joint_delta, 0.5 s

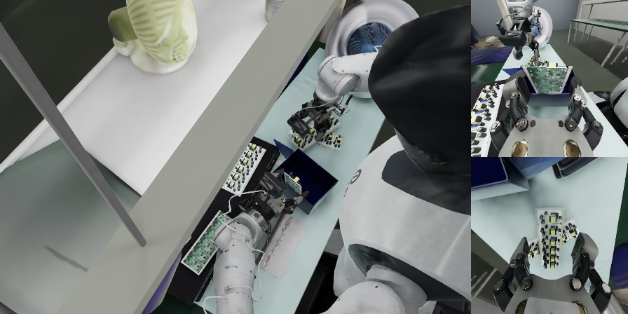R joints -90 -21 77 -114 -37 -37 64, 307 -326 66, 11 23 -97, 92 -40 1, 88. L joints 39 -62 -2 -79 66 -39 36, 260 -94 140, -27 -96 -3, -96 27 0, 80. Camera 169 409 1187, 23 -42 -88, -87 -49 0

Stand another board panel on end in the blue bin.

R511452468536440486477489 L479552483416447487445501
